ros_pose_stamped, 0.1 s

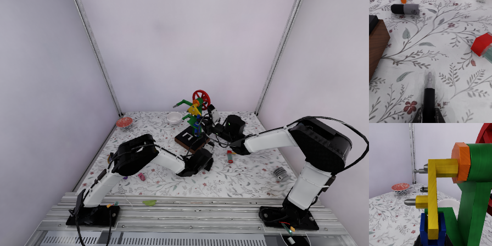R 372 -60 239, 68 74 2, 74 -68 0, 18. L 302 -122 13, 69 -53 -49, -60 -80 0, 12. Camera -176 4 666, 77 2 -64, 1 -100 -2
right_pose: {position: {x: 0.3720, y: -0.0596, z: 0.2389}, orientation: {x: -0.641, y: -0.281, z: -0.654, w: 0.287}}
right_gripper: {position: 0.0181}
left_pose: {position: {x: 0.3016, y: -0.1216, z: 0.0133}, orientation: {x: 0.819, y: -0.275, z: 0.478, w: 0.162}}
left_gripper: {position: 0.0115}

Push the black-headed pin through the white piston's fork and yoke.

right_pose: {position: {x: 0.3732, y: -0.0608, z: 0.2404}, orientation: {x: -0.639, y: -0.281, z: -0.656, w: 0.286}}
right_gripper: {position: 0.0145}
left_pose: {position: {x: 0.3006, y: -0.1185, z: 0.0265}, orientation: {x: 0.819, y: -0.273, z: 0.478, w: 0.161}}
left_gripper: {position: 0.0000}
